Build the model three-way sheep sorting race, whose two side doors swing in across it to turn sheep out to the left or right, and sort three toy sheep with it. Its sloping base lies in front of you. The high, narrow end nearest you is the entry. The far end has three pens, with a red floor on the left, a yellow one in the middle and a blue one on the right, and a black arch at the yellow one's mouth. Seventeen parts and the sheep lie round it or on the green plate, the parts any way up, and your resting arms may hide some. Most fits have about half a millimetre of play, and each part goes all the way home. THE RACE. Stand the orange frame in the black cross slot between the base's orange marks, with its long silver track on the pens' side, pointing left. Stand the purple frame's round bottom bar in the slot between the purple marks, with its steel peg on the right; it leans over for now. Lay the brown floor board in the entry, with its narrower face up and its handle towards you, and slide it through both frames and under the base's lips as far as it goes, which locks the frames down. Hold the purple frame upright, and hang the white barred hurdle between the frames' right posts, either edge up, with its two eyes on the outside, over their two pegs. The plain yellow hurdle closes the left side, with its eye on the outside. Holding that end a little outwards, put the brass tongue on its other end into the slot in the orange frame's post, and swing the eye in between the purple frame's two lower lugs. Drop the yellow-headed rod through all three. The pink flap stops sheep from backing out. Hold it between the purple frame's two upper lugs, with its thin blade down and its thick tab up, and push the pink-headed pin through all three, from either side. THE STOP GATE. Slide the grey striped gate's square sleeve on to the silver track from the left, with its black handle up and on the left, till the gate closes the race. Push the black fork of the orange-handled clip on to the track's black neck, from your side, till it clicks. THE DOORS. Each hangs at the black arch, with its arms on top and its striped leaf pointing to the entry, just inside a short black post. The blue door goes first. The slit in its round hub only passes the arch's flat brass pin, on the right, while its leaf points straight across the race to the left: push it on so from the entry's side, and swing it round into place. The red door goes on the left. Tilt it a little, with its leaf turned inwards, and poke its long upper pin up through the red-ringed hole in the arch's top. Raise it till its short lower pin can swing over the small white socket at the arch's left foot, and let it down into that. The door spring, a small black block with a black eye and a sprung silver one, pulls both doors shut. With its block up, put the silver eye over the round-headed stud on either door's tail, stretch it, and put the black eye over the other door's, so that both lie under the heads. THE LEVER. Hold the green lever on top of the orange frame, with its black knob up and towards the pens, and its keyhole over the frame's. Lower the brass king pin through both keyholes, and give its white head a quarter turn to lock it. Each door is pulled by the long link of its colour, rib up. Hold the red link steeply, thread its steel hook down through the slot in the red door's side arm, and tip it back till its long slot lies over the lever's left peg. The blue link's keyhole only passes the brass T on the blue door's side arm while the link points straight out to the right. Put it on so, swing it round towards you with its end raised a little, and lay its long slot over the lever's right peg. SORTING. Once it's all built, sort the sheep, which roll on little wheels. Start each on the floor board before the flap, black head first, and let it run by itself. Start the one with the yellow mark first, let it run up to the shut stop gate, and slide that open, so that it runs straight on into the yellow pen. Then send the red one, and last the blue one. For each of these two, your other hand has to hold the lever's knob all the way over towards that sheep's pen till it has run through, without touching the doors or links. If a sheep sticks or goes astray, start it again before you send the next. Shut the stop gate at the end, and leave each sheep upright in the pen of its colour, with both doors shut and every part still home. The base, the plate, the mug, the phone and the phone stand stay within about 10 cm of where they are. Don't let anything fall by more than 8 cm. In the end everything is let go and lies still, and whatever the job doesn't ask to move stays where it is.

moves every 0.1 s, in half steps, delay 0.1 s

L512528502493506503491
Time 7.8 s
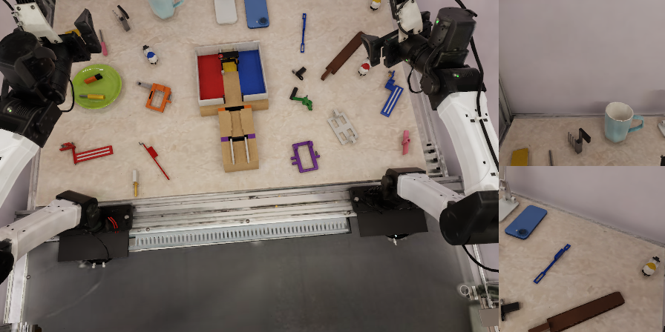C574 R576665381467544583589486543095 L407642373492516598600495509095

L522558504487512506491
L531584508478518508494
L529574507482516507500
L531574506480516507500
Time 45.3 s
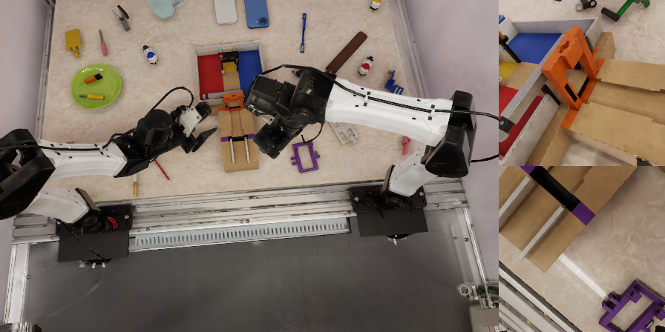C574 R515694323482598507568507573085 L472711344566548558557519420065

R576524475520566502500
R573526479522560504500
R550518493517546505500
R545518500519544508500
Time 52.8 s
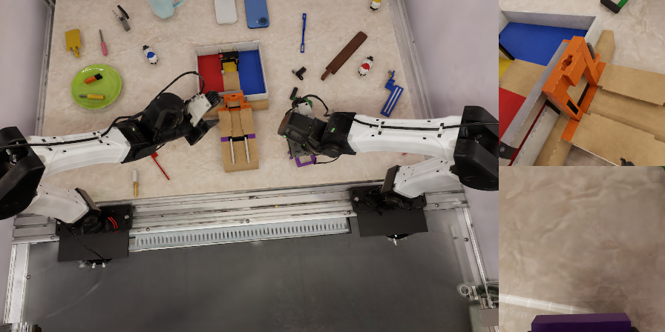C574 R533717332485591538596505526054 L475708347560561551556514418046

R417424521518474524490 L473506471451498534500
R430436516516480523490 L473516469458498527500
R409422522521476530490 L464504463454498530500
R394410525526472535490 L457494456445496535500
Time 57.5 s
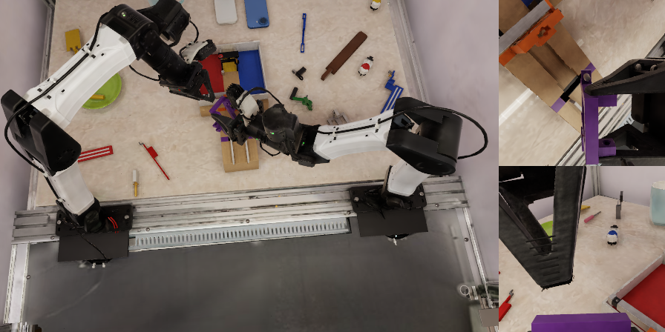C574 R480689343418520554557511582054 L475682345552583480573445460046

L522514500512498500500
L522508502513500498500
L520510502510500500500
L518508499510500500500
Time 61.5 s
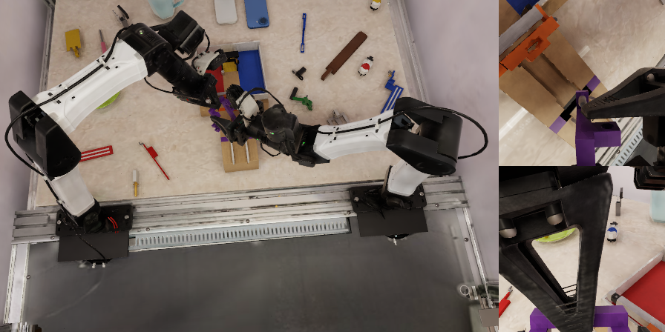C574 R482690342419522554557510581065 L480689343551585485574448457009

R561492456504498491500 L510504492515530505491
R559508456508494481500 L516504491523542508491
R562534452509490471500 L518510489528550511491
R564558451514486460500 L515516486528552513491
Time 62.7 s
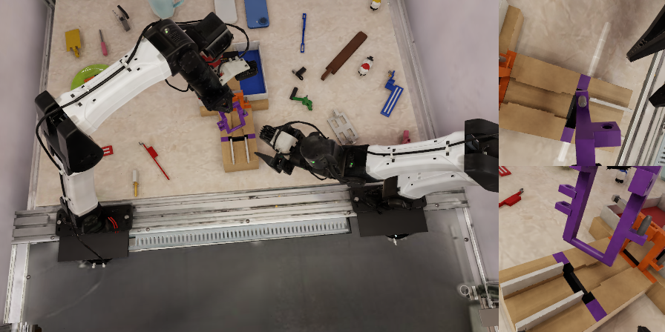C574 R508702324422543546543484589065 L488687339539591487542470415009

R514526490505494487500 L503518492520542514491
R507516495504496491500 L510518490522544512491
R505512495503496494500 L515520486524546513491
R505510495503498494500 L513528486520540512491
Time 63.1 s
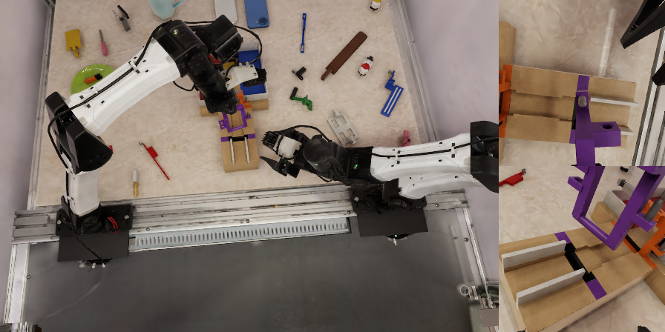C574 R510704323424546545540480589065 L491687338533594489525480405009

R505510495 L508532491517532509491
R503508496 L503532496511522508491
R502506498 L498534500507514507491
L498538502505508507491
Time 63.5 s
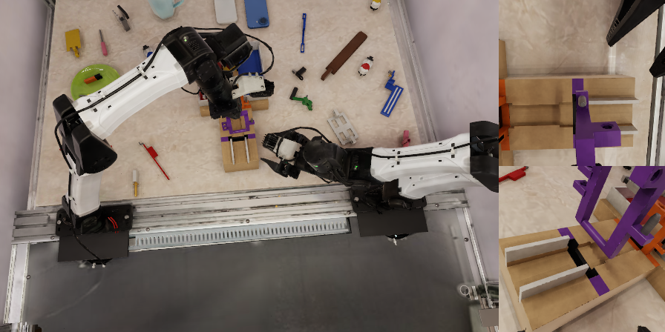C574 R510705322424547544539479590065 L492688336531595490514486402009

L498542500503506507491
L496540497503504507491
L496534497501504504491
L496528497503504505491
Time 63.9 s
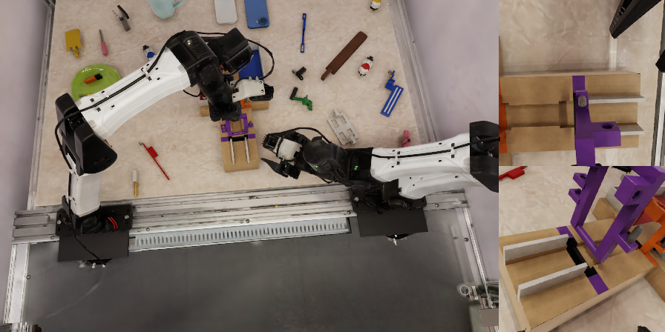C574 R511705322424547545539478589065 L492692336528595489513485402009

L498518498
L500512500
L500510500
L498510500
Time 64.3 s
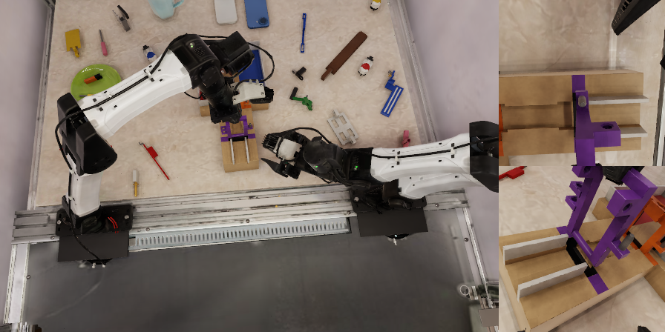C574 R511705322424547545539478589065 L492694335527596489513485402009

L498510500
L498508500
hold
hold
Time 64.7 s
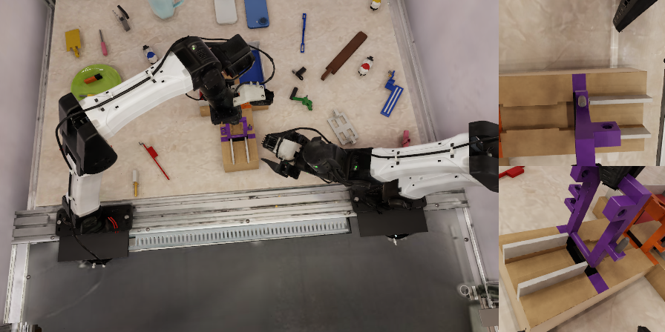C574 R511706322424547545539478589065 L491696335526596490512486402009

hold
L498496500
L498496498
L498496498
L498494498
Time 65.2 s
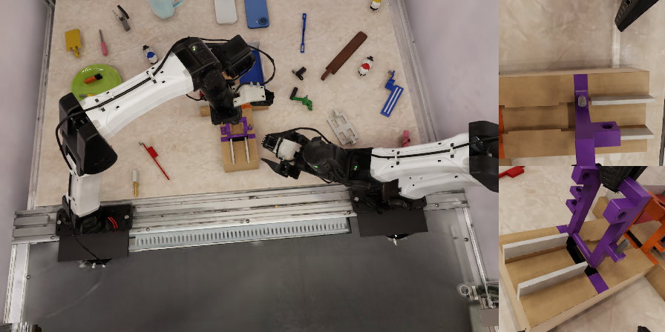C574 R511706322424547545539478589065 L491696335526596490511487402009

L500494500
L500494500
L500496498
L500498498
hold
L502500498
L504502501
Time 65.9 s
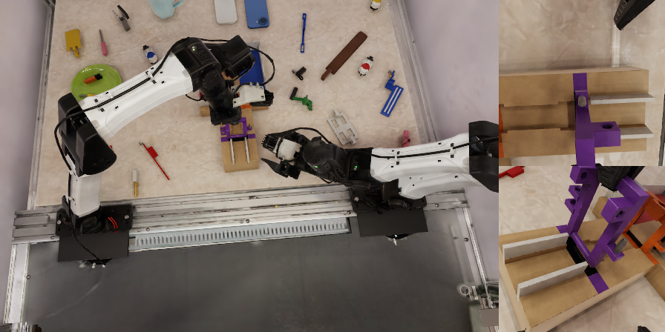C574 R511706322424547545539478589065 L491696335526596490511487401009

L504502501498500498491
L504504499
L504506499
L503508496
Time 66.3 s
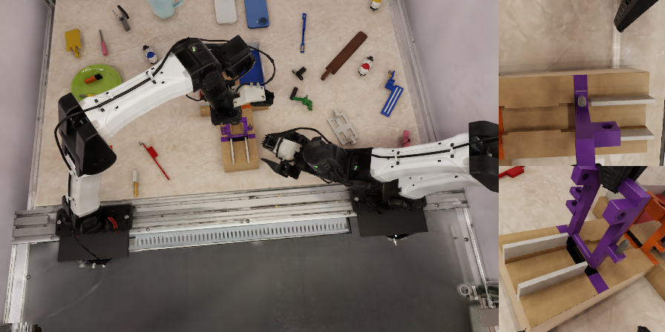C574 R511706322424547545539478589065 L491696335526596491511487401009

L503508496
L503506496
L503502496
L504498499
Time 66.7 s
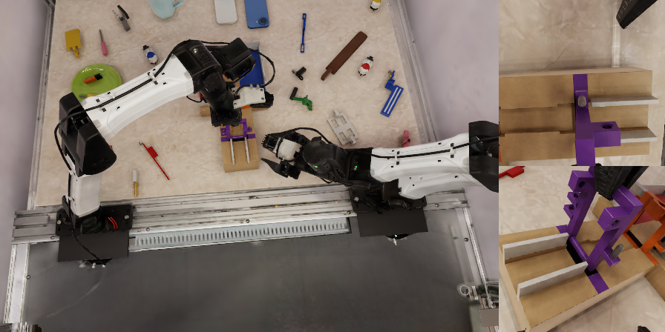C574 R511706322424547545539478589065 L491698335526596490511487402009

L502496498
L503496496
L503498496
L502498498
hold
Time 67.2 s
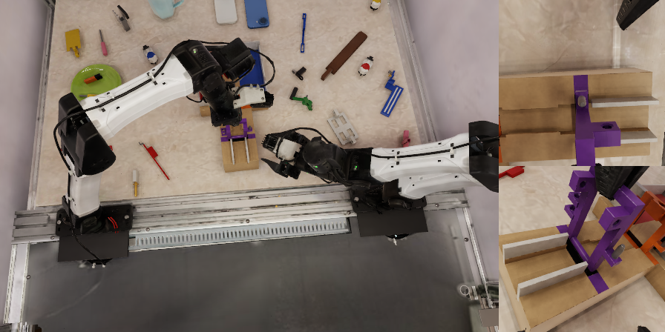C574 R511706322424547545539478589065 L491697335526596491511487401009

hold
hold
L502500498
L502502498
L502504498
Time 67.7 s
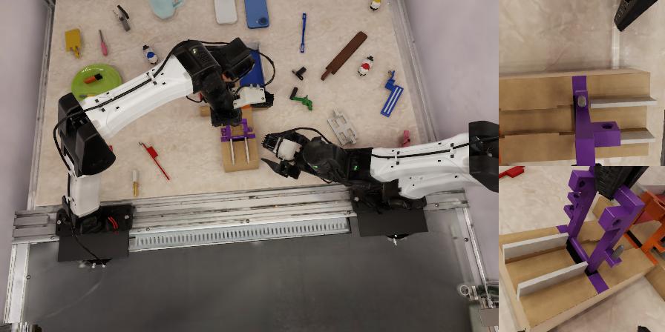C574 R511706322424547545539478589065 L492697335527596490511487402009

L502506500
L502508498
L500510498
L498510498
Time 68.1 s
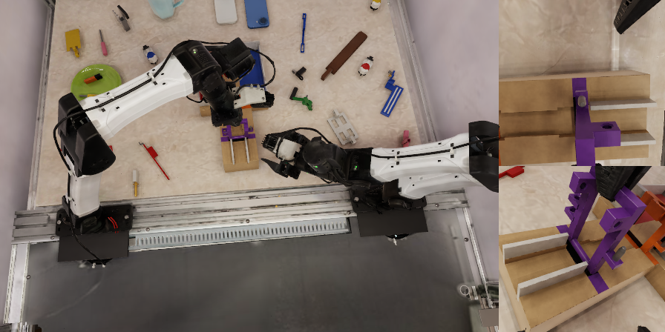C574 R511706322424547545539478589065 L492698335527596490511487401009

L498510498
L500506498
L500504498
hold
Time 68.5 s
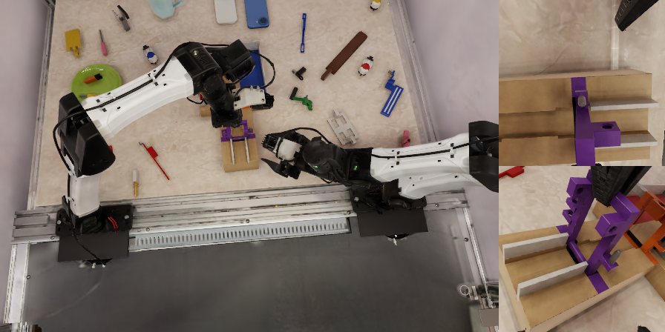C574 R511706322424547545539478589065 L492699335527596490511486402009

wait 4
L500502500
L500504500
L500506500
L502508500
L502508500
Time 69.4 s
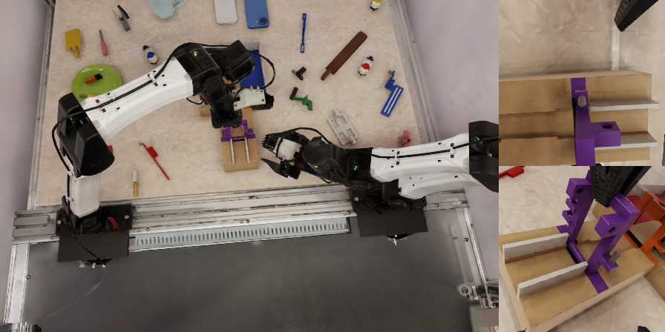C574 R511706322424547545539478589065 L492699335527596490511487402010

L502510500
L502512500
L502512500
L502516500
L502520500
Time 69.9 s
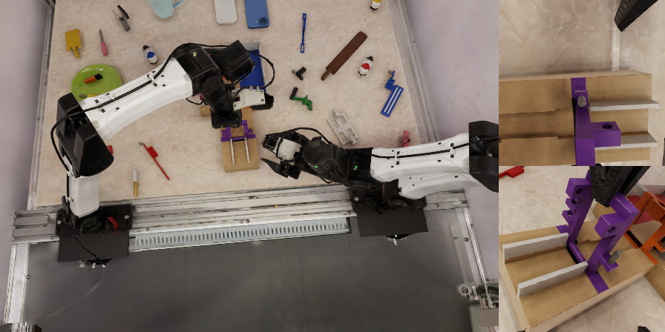C574 R511706322424547545539478589065 L492699335528596490511487401010

L502524498
L502526498
L502520498
L500512500
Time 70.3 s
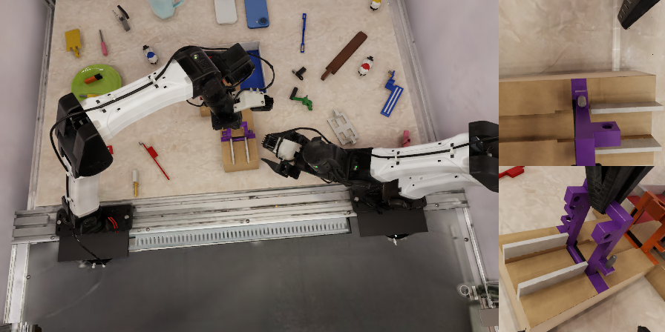C574 R511706322424547545539478589065 L492701334527596490511487401010

L500508500
L500508500
L500506500
L500506500
L500506500
L500506500
L500506500
L500506500
L500506500
L500506500
L500506500
L500508500
L500510498
L500510498
L500510498
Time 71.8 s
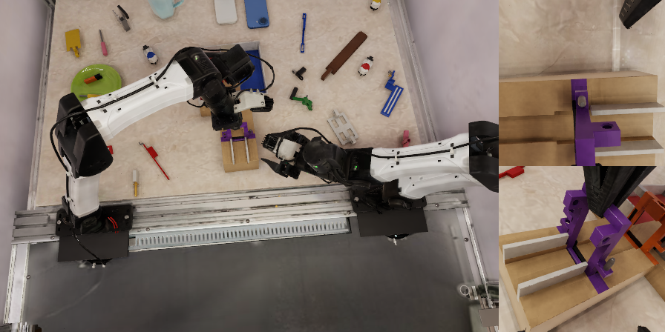C574 R511706322424547545539478589065 L492702334527596490511487402010

L500508498
L502508498
L500508498
L500508498
L500508498
L500508500
L500508500
L500508498
L500508500
L500508498
L500508500
L500502500
L500498500
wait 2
L500500500500500500514
L500500500500500500512
L500500500500500500511
hold
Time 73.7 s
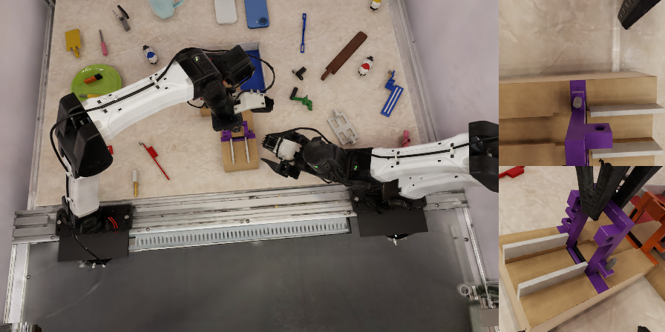C574 R511706322424547545539478589065 L492702334528596490511487401021

L497496504
L497496504
R500500500500500500479 L489476506
R500500500500500500479 L480456509500498502500
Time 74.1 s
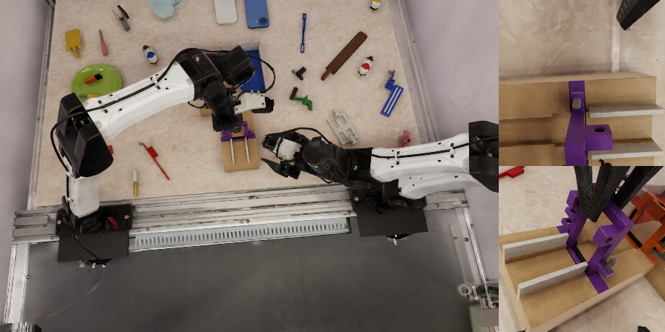C574 R511706322424547545539478589062 L492702334527596490511487402021

R504506525489512496486 L467436524504492501500
R507514550479526492500 L458420539509488496500
R508514567471536491500 L437428554511480494500
R505506574469540492500 L422428559516474493500
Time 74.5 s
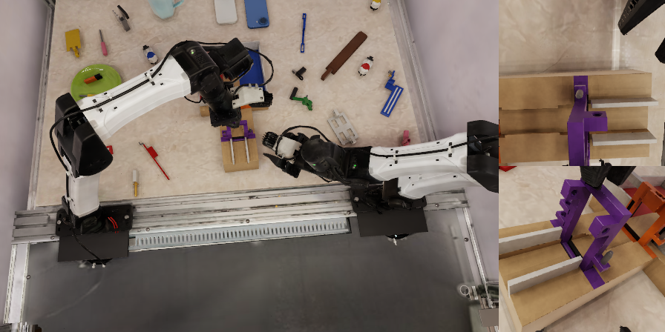C574 R512708327429552548545481587044 L489697337528596491515487402021

R501498559472536497500 L425424553518476491500
R506500556472536497500 L420428548520474491500
R512504555472538495500 L420438548521472494500
R514502555474536495500 L420454546519472495500
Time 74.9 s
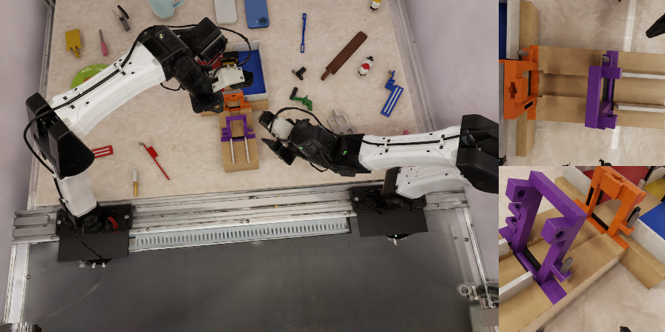C574 R511708334437558552557489582044 L480690343532595498524490403021

R518500558476538496500 L416454550521470496500
R521500561476540496500 L413452551523468494500
R520500557478538496500 L418452548523470494500
R527498564478542496500 L442458536520478493500
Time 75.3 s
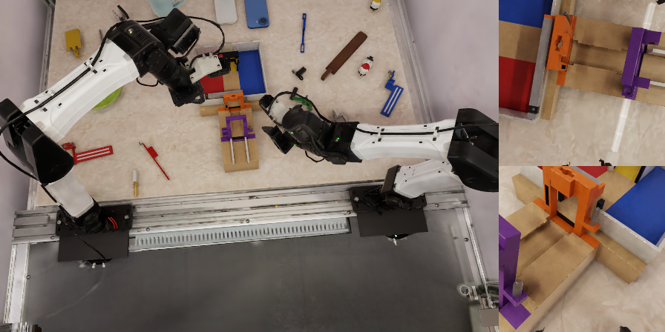C574 R512708342447564555569496572044 L468687348532594507536494407021

R534498571476546496500 L469464527517486495500
R540498579474552495500 L487476518513492498500
R546498582474556495500 L490482512510494500500
R551500575474556495500 L490484512510494500500
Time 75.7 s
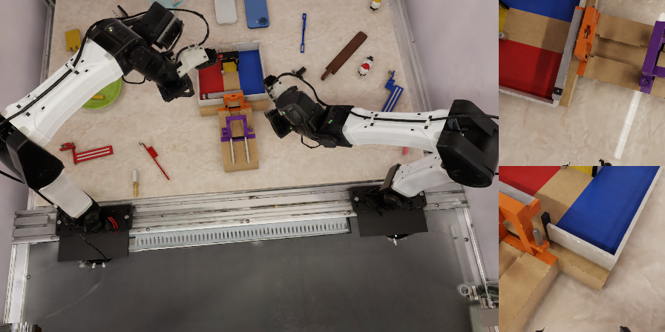C574 R515708352458570557582502558044 L464684351533593512541497409021

R558502572474558495500 L490482510510494500500
R564502571474558495500 L490484510508496499500
R569500570476560496500 L493484507506496499500
R573500566477560494500 L495488505
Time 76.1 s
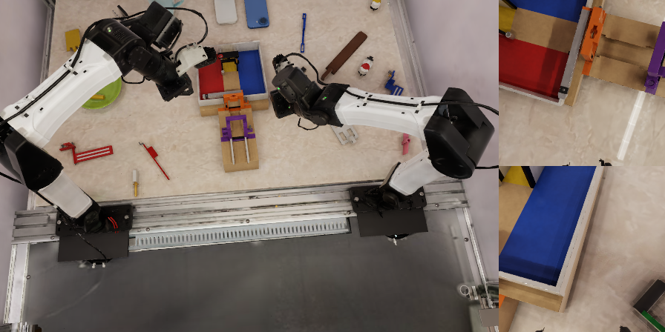C574 R521709363472577557593507536044 L463683352533593515543499410021

R574498560477560494500 L497494504
R579498557477560494500
R584498554479560494500
R588498551479560492500
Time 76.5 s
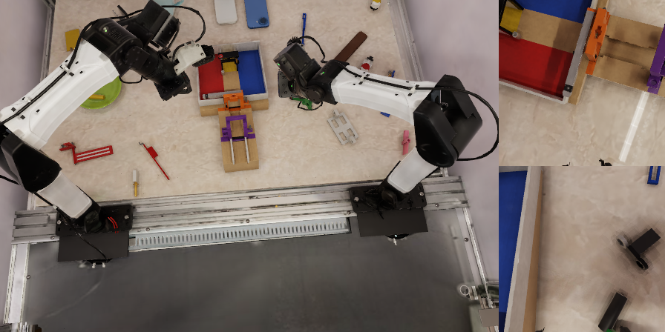C574 R528709373486583554599510510044 L463682352533593517544501410021

R591496547479560492500
R592494543479560492500
R595494538481560492500
R597492536481560492500
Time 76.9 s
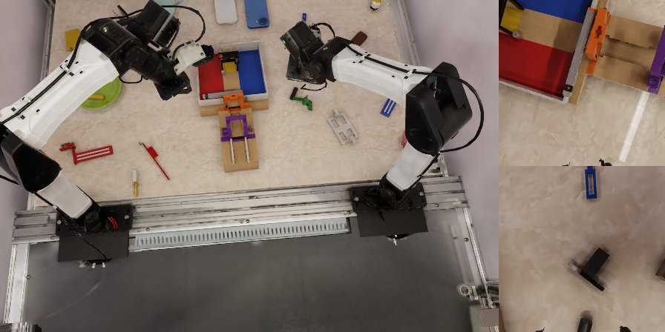C574 R538709382499587549598510484044 L463682352533593517544501410021

R597492534483558491500
R595492528483556491500
R588492518486550489500
R580492509486544489500
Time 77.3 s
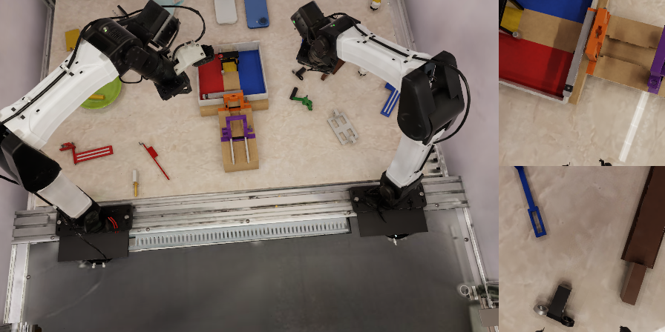C574 R549709390511591541590508457044 L463682352533593517544501410021

R563492499488532490500
R555490500490528490500
R553490500492524490500
R551490501492524490500
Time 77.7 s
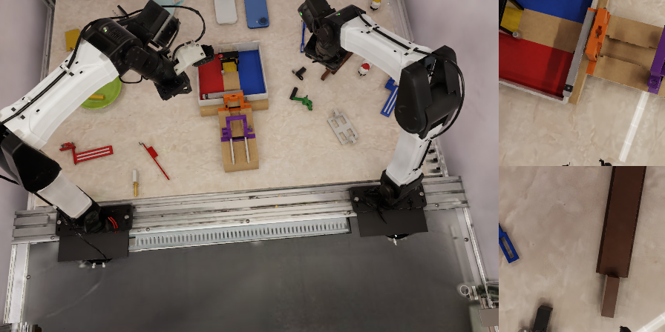C574 R554709391516592536584506446044 L463682352533593517544501410021

R550490503494522491500
R548488503494522491500
R547488500494520491500
R547488500494520491500
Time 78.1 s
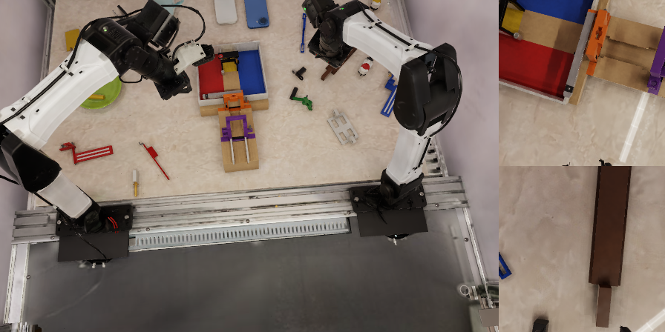C574 R557709393518592534581506441044 L463682352533593517544501410021

R543488500494518491500
R537490497494514491500
R531490496494512489500
R528490493496510489500
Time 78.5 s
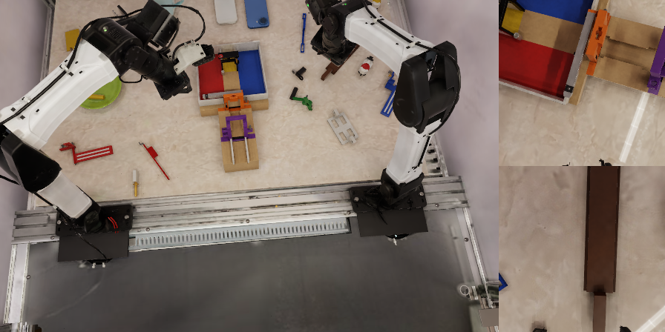C574 R559708394519593532578506438044 L463682352533593517544501410021

R528490493496508491500
R528490493496508491500
R525490495496506491500
R521492496497506493500
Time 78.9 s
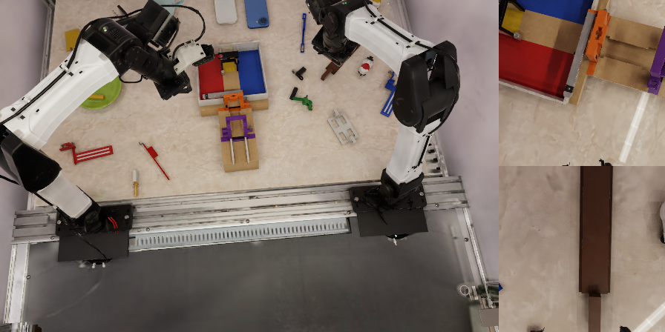C574 R560708394521593531577504436044 L463682352533593517544501410021

R513498494497502495500
R505504493
R501504496
hold
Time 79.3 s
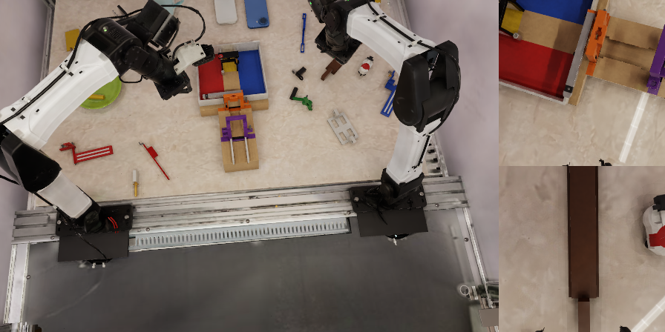C574 R563707393525592530576501434044 L463682352533593517544501410021

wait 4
R481524492502500502500
R466548484504502503500
R462566473
R463574469500500502500
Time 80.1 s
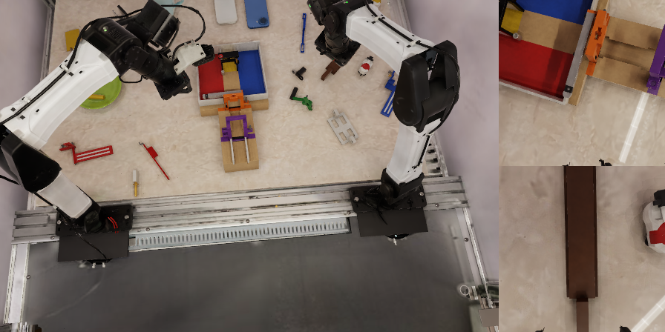C574 R562710392525592529575501434044 L463682352533593517544501410021

R471550482
R481542494
R487538502506500503500
R490534498
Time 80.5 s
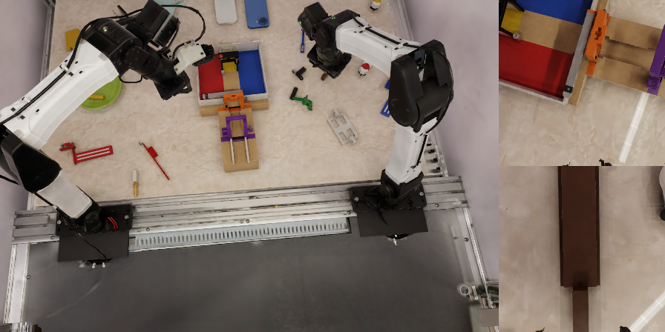C574 R559718389525593528575500434044 L463682352533593517544501410021

R494536499
R497532504
R497528504
R502528502
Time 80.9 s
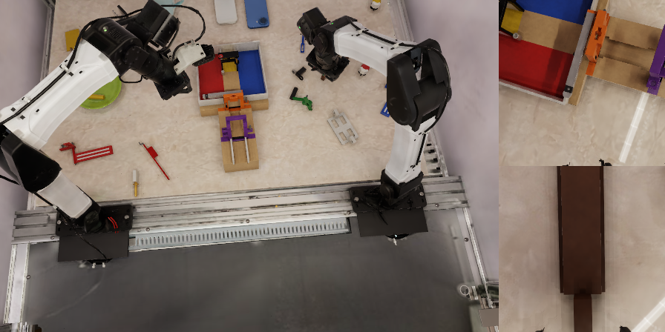C574 R559722389524593529575501434044 L463682352533593517544501410021

R502526502
R504526503500498500500
R506526501
R508526499498500498500
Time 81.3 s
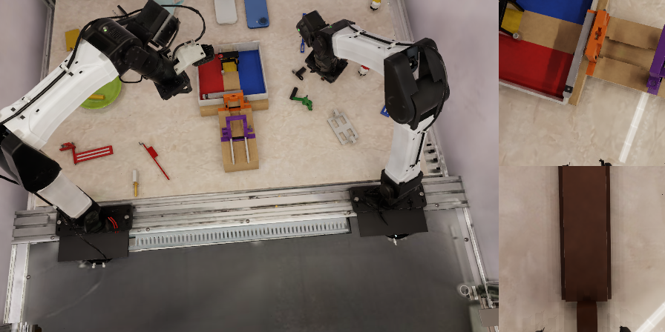C574 R559724390524593529575501434044 L463682352533593517544501410021

R509522498
R505516497
R505512497
R505508497
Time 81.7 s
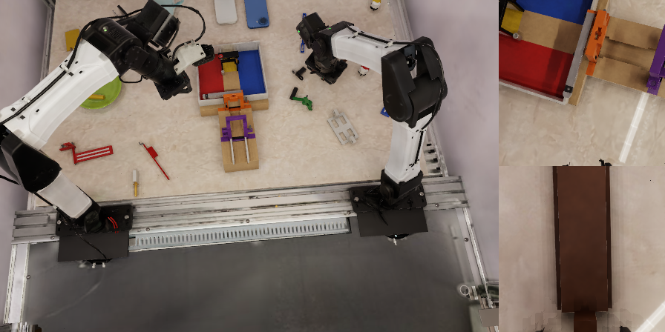C574 R559727390525593528575501433044 L463682352533593517544501410021

R505508497
R505508495
R505506497
R502502498
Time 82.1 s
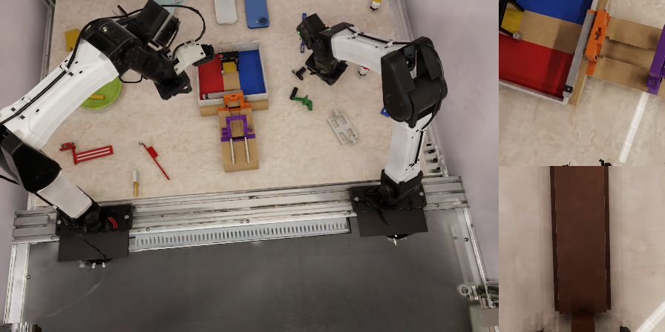C574 R560728389525593528575500433044 L463682352533593517544501410021

hold
R500498502500498500460
R500500500500498500460
R500498500500500500471
